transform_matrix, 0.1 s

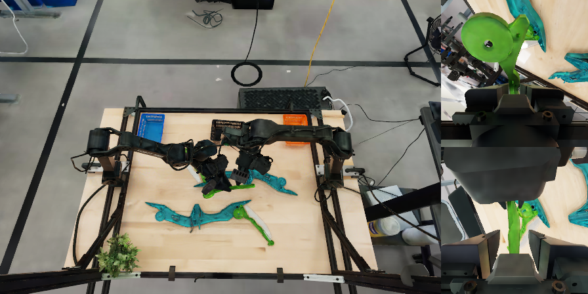R -44 -60 191, -52 18 -84, 77 -32 -55, 33. L -63 -22 148, -52 -75 -42, 80 -24 -55, 15. Camera -299 12 1035, 42 0 -91, 1 -100 1
right matrix: 0.368 0.774 -0.515 -0.044 0.930 -0.321 0.181 -0.060 -0.025 -0.546 -0.838 0.191; gripper: 0.033
left matrix: -0.313 0.797 -0.516 -0.063 0.619 -0.241 -0.748 -0.022 -0.720 -0.554 -0.418 0.148; gripper: 0.015

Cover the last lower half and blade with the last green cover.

right matrix: 0.307 0.798 -0.518 -0.048 0.952 -0.261 0.162 -0.060 -0.006 -0.543 -0.840 0.190; gripper: 0.035
left matrix: -0.313 0.796 -0.517 -0.065 0.619 -0.242 -0.747 -0.023 -0.720 -0.555 -0.417 0.148; gripper: 0.000
